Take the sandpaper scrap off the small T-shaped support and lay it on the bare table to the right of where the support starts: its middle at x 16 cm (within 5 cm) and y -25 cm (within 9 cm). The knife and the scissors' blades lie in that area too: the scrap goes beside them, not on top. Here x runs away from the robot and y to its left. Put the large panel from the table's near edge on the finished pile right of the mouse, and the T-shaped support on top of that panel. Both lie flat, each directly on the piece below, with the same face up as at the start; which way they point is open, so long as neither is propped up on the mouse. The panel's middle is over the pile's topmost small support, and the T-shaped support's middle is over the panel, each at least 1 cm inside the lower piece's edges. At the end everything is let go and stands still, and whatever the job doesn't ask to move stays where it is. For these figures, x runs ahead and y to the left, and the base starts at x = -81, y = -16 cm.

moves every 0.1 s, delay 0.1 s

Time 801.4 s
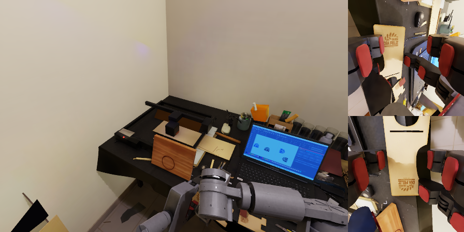C534 R541699353517594530440534428079e585606297 L526685361551557564535418545106e415637250 E500534

R501500500500500500493 L496491498
R500499500500500500493 L493490496
R500500500500500500493 L492490496
R500500500500500500493 L489494495
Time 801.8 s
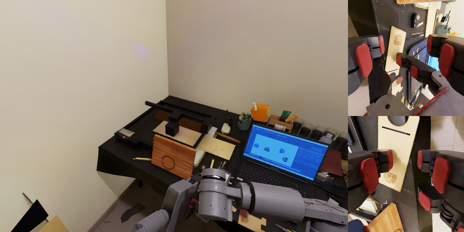C534 R540699352517594530440534427035e585606297 L523680361551557564535418545106e414637250 E500534

R498498501501500500493 L488496495
R501500500500500500493 L487498495500501500500
R501501499500500500495 L487497495
R501499500500500499493 L487497494500502500500
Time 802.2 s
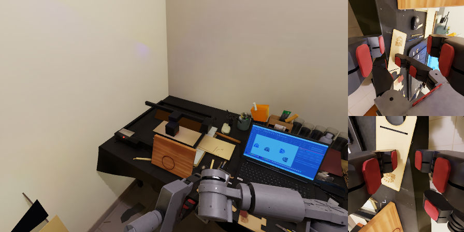C534 R539700352516594530440533427007e585606296 L518678359552557564535418544106e410639248 E500534

R499499500500500500496 L491498495
R500499501500500500493 L491499496e497501492
R499500499500501500496 L489499496e496501490
R500500500500500500495 L490500495499501500500
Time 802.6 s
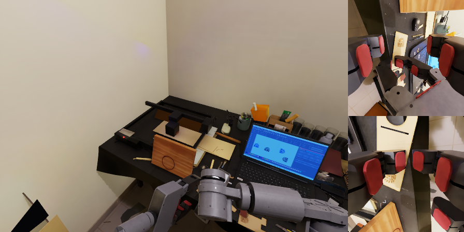C534 R540699352517594530440534428003e584606297 L514677357553557563536418544106e406639247 E500534

L490500496
L491501496
L493500497500501500500e497501491
R500500500500500500507 L493500497e499501491
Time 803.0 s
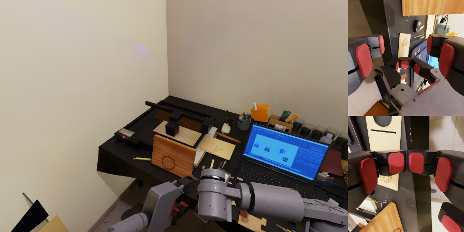C534 R540699353517594530439534428001e584606297 L510678355554557562537418543106e402640245 E500534

L493500497
L494499498500501500500
L495500498
L496500498e500500494
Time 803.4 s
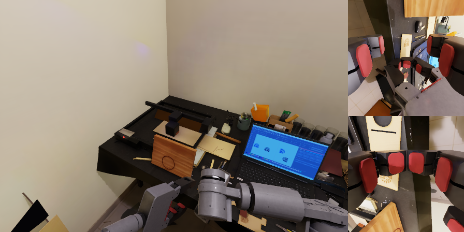C534 R540699353517594530439534428001e584606297 L508678354554557561537418544106e401640243 E500534

L496499498e502500492
L498500499
L498500499
L497500498
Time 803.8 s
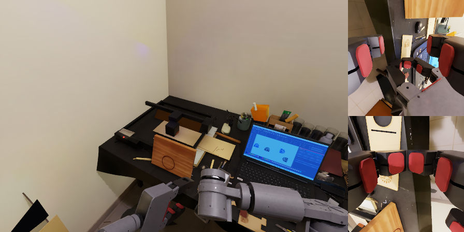C534 R540699353517594530439534428001e584606297 L506677354554557562537418543106e400640241 E500534

L497499499500501500500
L496500499
L496500498e501500494
L496499498e502500493
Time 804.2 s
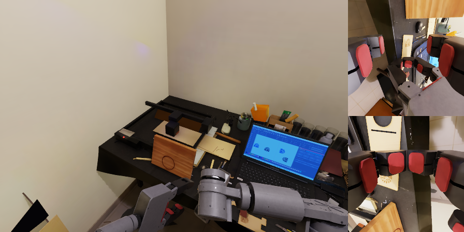C534 R540699353517594530439534428001e584606297 L504677353555557561538418543106e399641241 E500534

L496499498
L497499499
L497500499
L497500499500501500500
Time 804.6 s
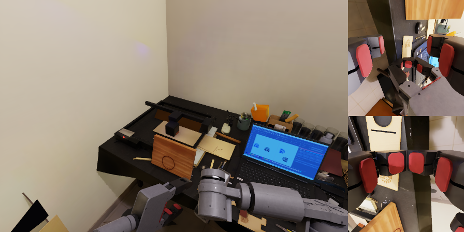C534 R540699353517594530439534428001e584606297 L503677353555557561538418543106e399641239 E500534

hold
Le503500496
Le504500496
hold
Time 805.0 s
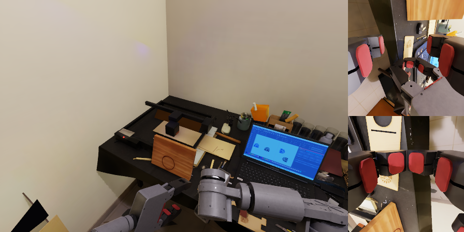C534 R540699353517594530439534428001e584606297 L502677352555558560539418543106e398641239 E500534

hold
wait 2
R501495502498501501500
R503491504495502502500
R504489505494503502540
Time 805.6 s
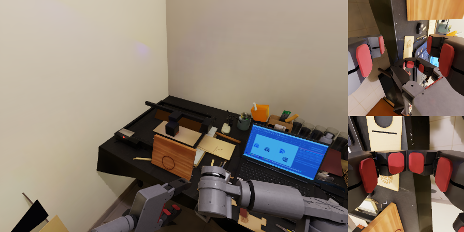C534 R541698354517595527438532428001e585604298 L502677352555558560539418543106e399641239 E500534

R505488505494504502540
R505488505494505503540
R504489505496504502540
R505493506498509503540
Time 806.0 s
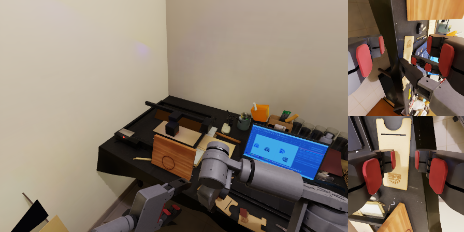C534 R544692357515597519432525430081e585599301 L502677352555558560539418543106e399641239 E500534

R507495507499515504528
R508496508499517505509e498500500
R508496508499517505500e498500500
R508496508499517504500
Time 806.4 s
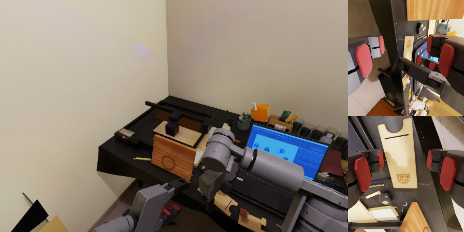C534 R548691360513598514417518448106e585597302 L502677352555558560539418543106e399641239 E500534

R507497507499515504500
R504497505500509503500
R504497504500509502500
R506498505499511503500
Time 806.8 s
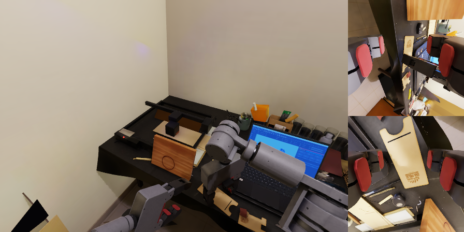C534 R550690361510599511408514463106e585596303 L502677352555558560539418543106e399641239 E500534

R505498505499511503500
R503499505500513502500
R502500505501516503500
R501501505502517503500
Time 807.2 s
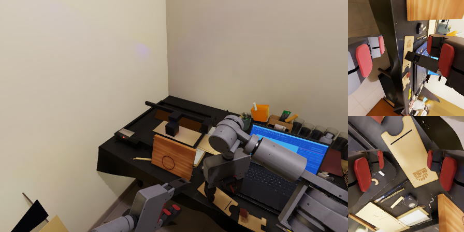C534 R552690364508599509402510483106e586595304 L502677352555558560539418543106e399641239 E500534

R501501506502517502500
R501501503501509501500
R500501502500508501500
R500502503501512502500
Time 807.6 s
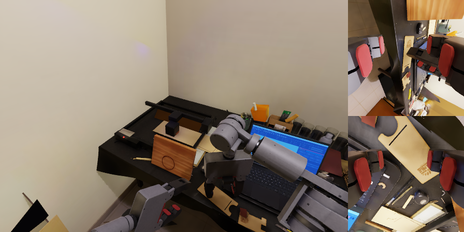C534 R553690365508599509400508502106e586595304 L502677352555558560539418543106e399641239 E500534

R500502503501511502500
R501501503501510501500
R500501503501512501500
R500502503501511501500
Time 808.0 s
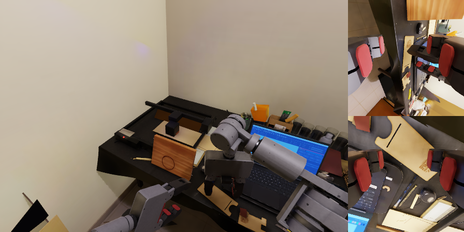C534 R553691366507599509402505520106e585596303 L502677352555558560539418543106e399641239 E500534

R500502503501511502500
R501501503501512502500
R501501503501511501500
R500502503501511501500
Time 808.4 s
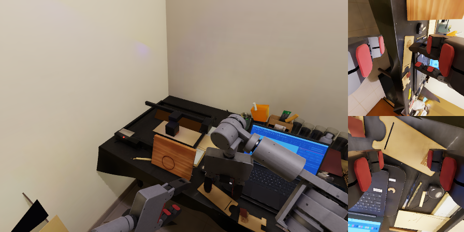C534 R553692367507599510407503536106e585596303 L502677352555558560539418543106e399641239 E500534

R500502503501512502500
R501501503501509501500
R500500502501506501500
R500500502501505501500
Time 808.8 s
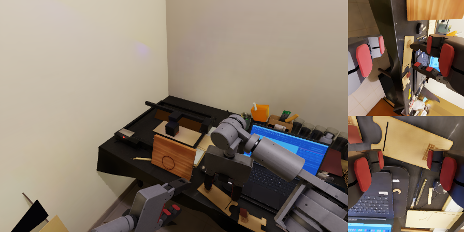C534 R553693368506599510413501549106e584596303 L502677352555558560539418543106e399641239 E500534

R500501501500503500500
hold
hold
hold
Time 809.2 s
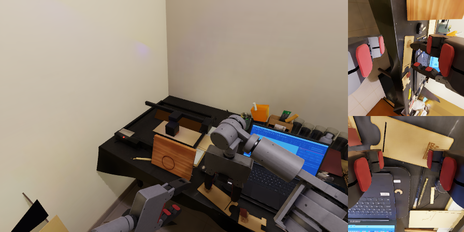C534 R553693368506599510414500551106e584596303 L502677352555558560539418543106e399641239 E500534

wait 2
R498502500
R496505499
R496506500
R497506500
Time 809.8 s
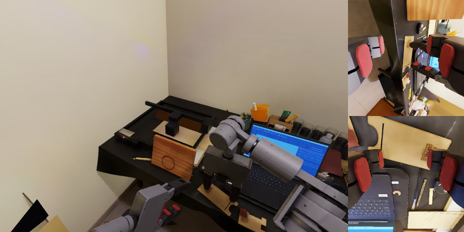C534 R551694368506599510414500551106e583596303 L502677352555558560539418543106e399641239 E500534

R499504500
R500503500
R500502500
R500502500
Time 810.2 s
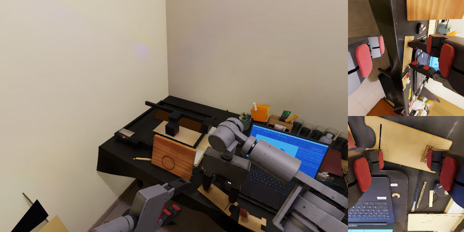C534 R551696368506599510414500551106e583597302 L502677352555558560539418543106e399641239 E500534

R499502499500499500500
R498501498500498500500
R497501496500497500500e506500501
R497500496500496500500e507500501
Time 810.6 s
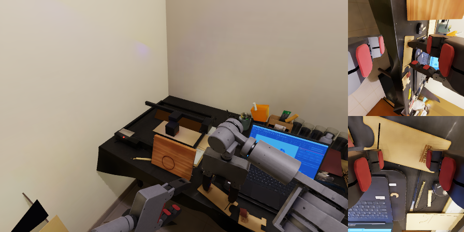C534 R550696369506599512413499549106e583597302 L502677352555558560539418543106e399641239 E500534

R497500495500496500500
R496501494500496500500
R496501494499496500500
R497501495499496500500
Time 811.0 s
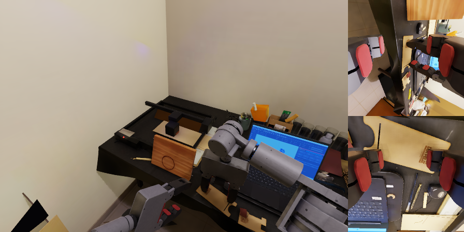C534 R548696367505599512410499544106e585598302 L502677352555558560539418543106e399641239 E500534

R497500495500496500500
R497500494500496500500
R497501494499496500500
R497501495499496500500
